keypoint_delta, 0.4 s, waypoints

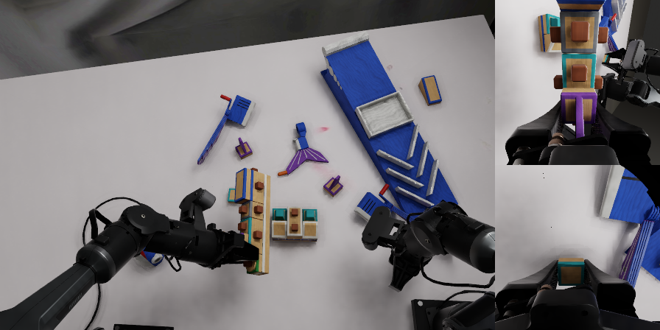R 228 808 157, 0 100 -1, 54 0 84, 31. L -74 705 146, 76 65 -4, 65 -76 -2, 31. Camera 843, -9 91 41, 99 10 0

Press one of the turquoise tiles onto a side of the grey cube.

R440441536443484514420495451 L500500500479524501520477499
